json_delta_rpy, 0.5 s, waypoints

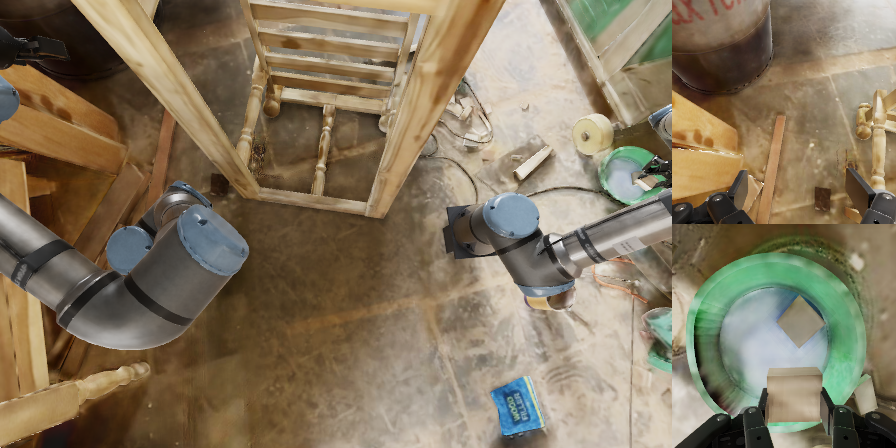R 124 -1093 104, 0 0 -100, -76 -65 0, 47. L 378 522 605, 48 -1 -88, 0 -100 2, 88. Camera -151 -25 1229, 20 -1 -98, -10 -100 -1

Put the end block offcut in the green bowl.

{"right": {"position": {"x": -1.9, "y": -0.5, "z": -16.6}, "rotation": {"roll": 0.1, "pitch": 0.1, "yaw": 0.0}, "grip": 0.08}}
